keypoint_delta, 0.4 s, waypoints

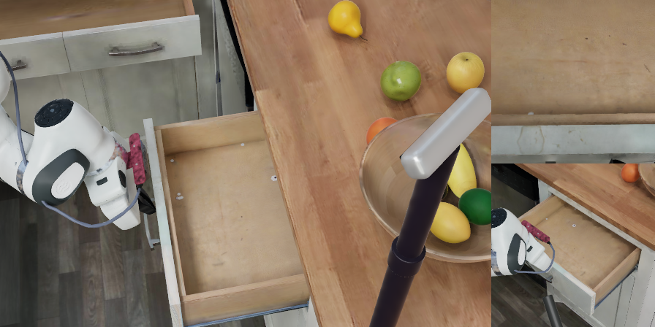R -193 1217 890, 40 91 8, 19 0 -98, 0. Camera 1107, 0 77 64, 100 0 0

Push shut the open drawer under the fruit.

R550506510520490503520490503
